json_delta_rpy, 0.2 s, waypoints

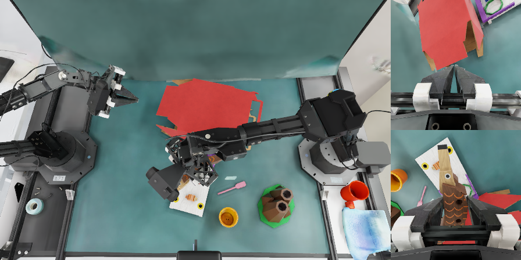R -97 22 189, 2 10 -99, 69 72 9, 38. L 127 201 208, 6 -78 -63, -71 41 -58, 0. Camera -304 -1 906, 42 1 -91, 0 -100 -1

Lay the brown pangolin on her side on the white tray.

{"right": {"position": {"x": 1.3, "y": 1.4, "z": 1.1}, "rotation": {"roll": -0.6, "pitch": 1.1, "yaw": -10.5}, "grip": 0.00}, "left": {"position": {"x": 23.9, "y": 5.3, "z": -16.2}, "rotation": {"roll": 0.4, "pitch": 12.5, "yaw": 3.5}}}
